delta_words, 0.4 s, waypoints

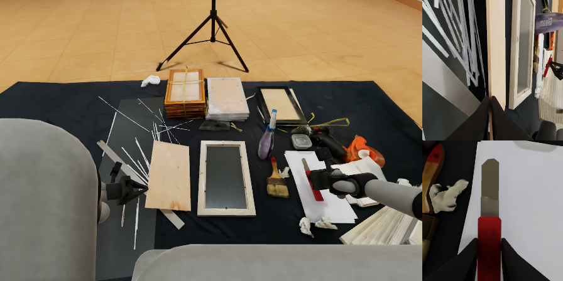R 401 671 464, -8 77 64, 99 -2 15, 23. L -237 680 413, 77 49 40, 52 -85 3, 3. Base. Camera 742, 1 71 70, 100 -1 0

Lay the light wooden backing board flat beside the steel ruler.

R right 8 down 35 away 6 tipaway 1 cw 7 tipleft 1 close 23 L right 21 down 3 away 3 cw 1 tipright 1 open 17 B500500500
